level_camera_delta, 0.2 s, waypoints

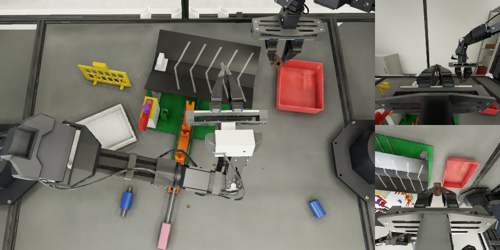R 211 655 369, -1 95 -31, 100 1 -1, 20. L 69 536 271, -1 -22 98, 100 0 1, 4. Camera 780, 0 95 30, 100 0 0

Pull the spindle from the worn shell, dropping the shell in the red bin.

R530511493502500499480 L500500500500500500496
